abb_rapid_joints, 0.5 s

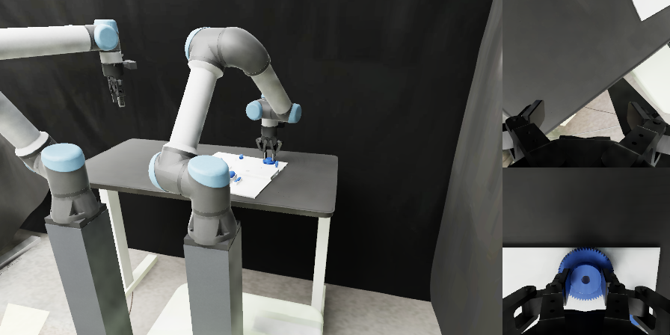R joints -197 -59 100 -131 -90 -6, 626 -306 36, 0 0 -100, -19 -98 0, 31. L joints -204 -118 115 -88 -89 18, 330 253 326, 2 1 -100, -67 -74 -3, 85. Camera -807 -576 585, 90 22 -38, 24 -97 -1
T_ROB_R: MoveAbsJ [-197.4,-58.8,100.1,-131.3,-90.0,-6.4], vmax, fine, tool0;
T_ROB_R: g_MoveTo 31.2;
T_ROB_L: MoveAbsJ [-204.1,-117.5,114.9,-88.4,-88.9,17.7], vmax, fine, tool0;
T_ROB_L: g_MoveTo 85.0;

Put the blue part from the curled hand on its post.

T_ROB_R: MoveAbsJ [-197.1,-59.8,99.8,-130.0,-90.0,-6.1], vmax, fine, tool0;
T_ROB_R: g_MoveTo 0.0;
